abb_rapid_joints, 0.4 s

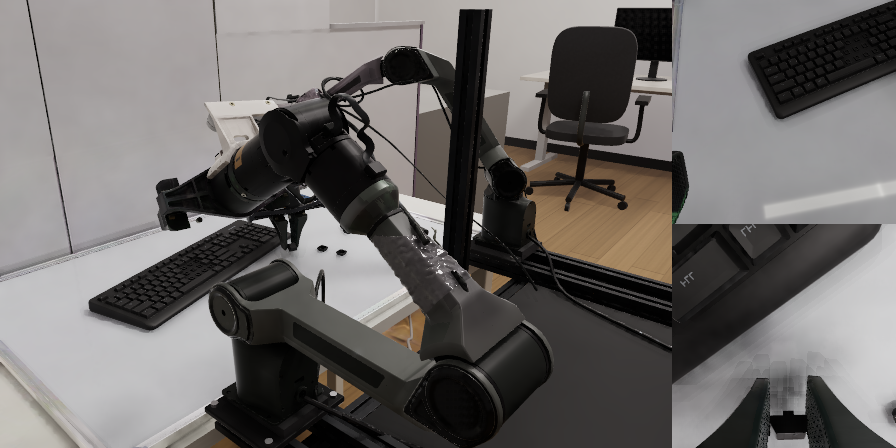R joints 36 126 -88 -1 57 58, 335 -62 33, -4 -1 -100, -37 -93 2, 16. L joints -2 -3 -29 -4 67 8, 103 291 253, 83 -10 -55, -15 -99 -5, 100. Camera -427 667 480, 61 -70 -36, -75 -66 0
T_ROB_R: MoveAbsJ [36.3,126.0,-88.1,-1.0,57.2,58.4], vmax, fine, tool0;
T_ROB_R: g_MoveTo 15.7;
T_ROB_L: MoveAbsJ [-2.3,-2.7,-28.8,-4.1,66.6,7.6], vmax, fine, tool0;
T_ROB_L: g_MoveTo 100.4;

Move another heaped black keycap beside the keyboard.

T_ROB_R: MoveAbsJ [36.4,126.8,-87.2,-1.2,54.8,58.5], vmax, fine, tool0;
T_ROB_R: g_MoveTo 9.5;
